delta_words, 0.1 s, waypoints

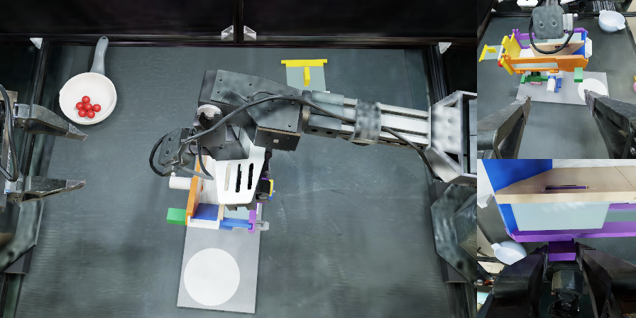R 30 647 192, 26 95 -20, 11 17 98, 28. L -222 564 208, 87 49 6, 7 0 -100, 59. Camera 868, -1 94 35, 100 1 0

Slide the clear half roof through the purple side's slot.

R left 4 tipaway 0 close 3 L up 1 near 1 tipaway 0
